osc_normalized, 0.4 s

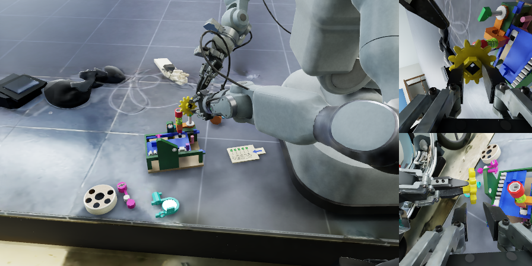R 353 -49 274, 45 71 -54, 46 -70 -54, 24. L 383 11 255, 46 -70 -54, -22 50 -84, 23. Camera 368 863 873, -1 -76 -65, -100 2 0

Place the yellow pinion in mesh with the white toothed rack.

[0.024, 0.060, -0.037, 0.045, -0.012, 0.014, 0.55, -0.002, 0.001, -0.002, 0.000, 0.000, 0.000, 1.00]
